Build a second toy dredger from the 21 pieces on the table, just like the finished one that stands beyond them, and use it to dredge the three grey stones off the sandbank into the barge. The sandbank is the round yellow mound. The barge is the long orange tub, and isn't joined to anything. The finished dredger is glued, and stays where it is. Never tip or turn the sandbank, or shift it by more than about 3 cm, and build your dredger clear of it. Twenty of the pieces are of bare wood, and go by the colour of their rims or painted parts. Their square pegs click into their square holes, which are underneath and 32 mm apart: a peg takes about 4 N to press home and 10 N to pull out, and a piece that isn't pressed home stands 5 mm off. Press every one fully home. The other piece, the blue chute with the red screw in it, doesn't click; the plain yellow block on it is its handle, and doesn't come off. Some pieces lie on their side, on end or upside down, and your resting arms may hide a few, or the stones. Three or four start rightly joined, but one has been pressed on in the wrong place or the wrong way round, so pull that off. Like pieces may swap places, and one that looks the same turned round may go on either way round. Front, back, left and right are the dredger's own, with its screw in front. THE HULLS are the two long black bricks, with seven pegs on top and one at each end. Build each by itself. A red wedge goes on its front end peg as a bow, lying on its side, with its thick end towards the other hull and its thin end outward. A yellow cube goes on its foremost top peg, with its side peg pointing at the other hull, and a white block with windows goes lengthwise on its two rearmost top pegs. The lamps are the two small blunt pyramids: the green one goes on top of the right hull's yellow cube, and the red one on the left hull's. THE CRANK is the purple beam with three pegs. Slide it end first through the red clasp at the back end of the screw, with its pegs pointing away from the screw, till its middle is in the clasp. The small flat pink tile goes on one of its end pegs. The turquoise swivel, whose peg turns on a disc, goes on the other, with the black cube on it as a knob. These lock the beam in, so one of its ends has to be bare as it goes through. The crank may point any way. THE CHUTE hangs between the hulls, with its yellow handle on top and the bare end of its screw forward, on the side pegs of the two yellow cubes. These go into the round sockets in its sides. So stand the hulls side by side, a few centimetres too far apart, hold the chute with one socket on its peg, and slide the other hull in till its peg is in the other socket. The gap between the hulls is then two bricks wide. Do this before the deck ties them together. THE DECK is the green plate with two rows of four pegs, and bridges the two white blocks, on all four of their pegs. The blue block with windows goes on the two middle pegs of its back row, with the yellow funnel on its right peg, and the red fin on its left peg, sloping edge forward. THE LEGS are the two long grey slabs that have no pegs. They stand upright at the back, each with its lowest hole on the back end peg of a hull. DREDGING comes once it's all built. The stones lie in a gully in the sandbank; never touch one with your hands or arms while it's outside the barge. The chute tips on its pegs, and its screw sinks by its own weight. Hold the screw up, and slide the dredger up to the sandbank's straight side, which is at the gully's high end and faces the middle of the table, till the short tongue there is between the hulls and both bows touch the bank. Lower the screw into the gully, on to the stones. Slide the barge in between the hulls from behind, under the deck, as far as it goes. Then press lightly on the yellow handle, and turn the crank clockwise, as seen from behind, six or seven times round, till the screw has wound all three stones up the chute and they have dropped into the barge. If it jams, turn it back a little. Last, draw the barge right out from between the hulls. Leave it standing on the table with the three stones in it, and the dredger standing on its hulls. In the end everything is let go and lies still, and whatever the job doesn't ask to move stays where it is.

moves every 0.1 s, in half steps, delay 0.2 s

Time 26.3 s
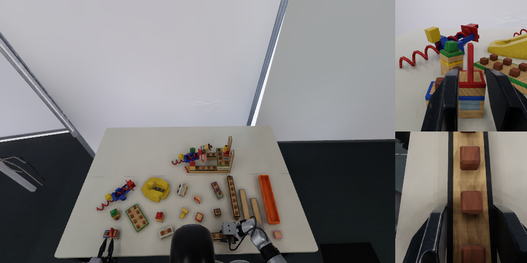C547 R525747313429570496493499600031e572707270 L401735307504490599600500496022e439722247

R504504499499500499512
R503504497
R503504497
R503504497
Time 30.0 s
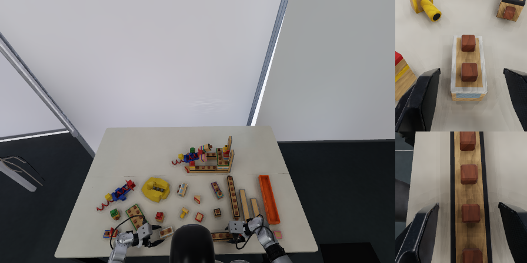C547 R531743313430571497494499600048e574703268 L459743315581550530536498407055e424712254

L531526508
L527522507
Re504488504 L517514503
Re504488504 L510508501
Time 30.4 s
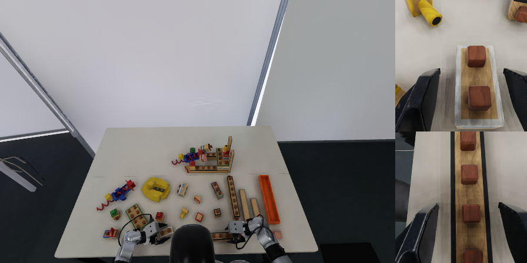C547 R531743313430571497494499600048e574702268 L465748318581550532536501407055e427716257

L504504499499500499464
L506502500499500499464
L506500500499500499477
L506500500499500499488
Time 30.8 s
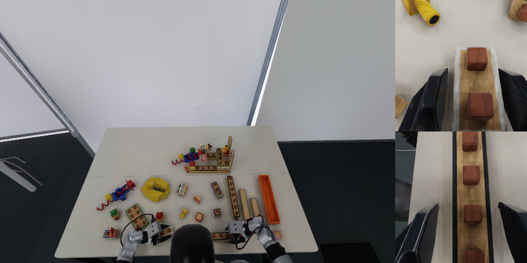C547 R531743312430571496494500600048e575701269 L467749319580550531536501407036e427717258

L504500499499500499488
L504500499499500499488
R517488497514496497500 L504478499
R532478493528492494500 L503456497
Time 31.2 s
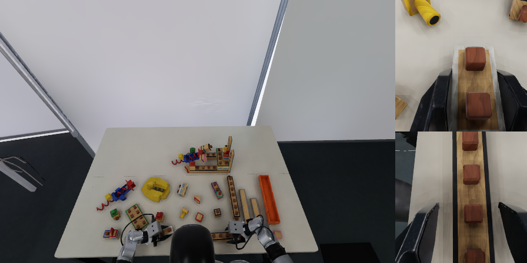C547 R531743312430571496494500600048e575701269 L467749319580550531536500407031e427717258

R558456492541488487500 L534436503504504496490
R574438497548484483500 L567430509510504493490
R588426508534480466500 L603438506506508489490
R598418520519478449500 L624448496497510486490
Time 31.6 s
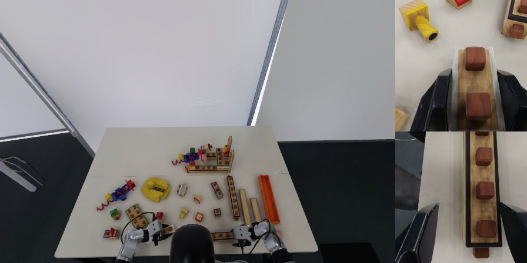C547 R538740309433574503490488599048e576696263 L470742319581550531535501406031e426716259

R587434535494486441500 L634460481484514482490
R570452538475496442500e495400576 L636470468473516479490
R560480536474510461500e485408575 L634482455467518482490
R557504528479518479500 L634490447467522485490
